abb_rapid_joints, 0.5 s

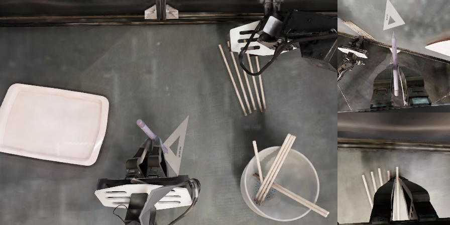R joints -46 19 23 -24 32 59, 352 -204 13, 36 3 -93, 8 -100 0, 3. L joints -9 28 11 66 73 33, 120 13 107, 86 -14 -49, -2 95 -31, 8. Camera -7 -13 703, 29 0 -96, -1 -100 0
T_ROB_R: MoveAbsJ [-46.5,19.0,23.2,-24.4,31.8,58.6], vmax, fine, tool0;
T_ROB_R: g_MoveTo 3.4;
T_ROB_L: MoveAbsJ [-9.3,28.2,10.6,65.9,72.9,33.5], vmax, fine, tool0;
T_ROB_L: g_MoveTo 8.4;

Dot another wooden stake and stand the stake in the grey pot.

T_ROB_R: MoveAbsJ [-39.3,16.0,21.6,-24.6,39.8,67.6], vmax, fine, tool0;
T_ROB_R: g_MoveTo 0.0;
T_ROB_L: g_MoveTo 0.0;
